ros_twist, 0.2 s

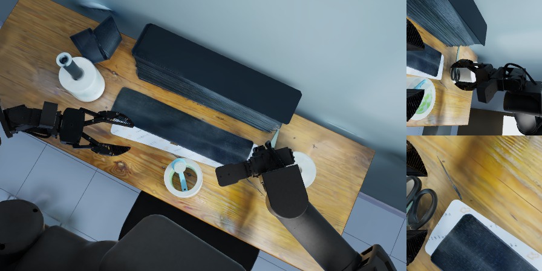R 337 -96 51, 6 -6 -100, 75 66 1, 69. L 238 250 217, 32 -89 -34, -94 -34 0, 50. Camera 161 6 1133, 17 9 -98, 44 -90 0

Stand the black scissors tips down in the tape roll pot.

right_twist: {linear: {x: 0.001, y: 0.002, z: 0.000}, angular: {x: 0.00, y: 0.00, z: 0.00}}
right_gripper: {position: 0.029}
left_twist: {linear: {x: 0.000, y: 0.000, z: 0.000}, angular: {x: 0.00, y: 0.00, z: 0.00}}
left_gripper: {position: 0.050}
